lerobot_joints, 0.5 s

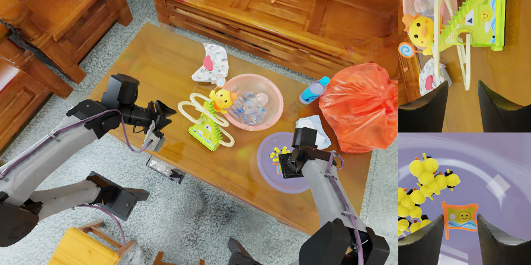R joints 11 119 83 -48 19 69, 395 -261 238, 17 -30 -94, -86 -50 1, 41. L joints -5 75 57 -36 43 101, 332 193 412, 38 -71 -58, -69 20 -70, 37. Camera 151 -3 986, 29 14 -95, 44 -90 0
{"right_j1.pos": 10.9, "right_j2.pos": 118.5, "right_j3.pos": 83.1, "right_j4.pos": -47.6, "right_j5.pos": 19.1, "right_j6.pos": 69.2, "right_grip.pos": 47, "left_j1.pos": -4.5, "left_j2.pos": 74.7, "left_j3.pos": 57.3, "left_j4.pos": -35.7, "left_j5.pos": 43.0, "left_j6.pos": 101.1, "left_grip.pos": 43}

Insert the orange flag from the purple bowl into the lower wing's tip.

{"right_j1.pos": 10.9, "right_j2.pos": 118.5, "right_j3.pos": 83.1, "right_j4.pos": -47.6, "right_j5.pos": 19.1, "right_j6.pos": 69.2, "right_grip.pos": 40, "left_j1.pos": -4.9, "left_j2.pos": 92.4, "left_j3.pos": 76.6, "left_j4.pos": -42.2, "left_j5.pos": 46.3, "left_j6.pos": 105.2, "left_grip.pos": 42}
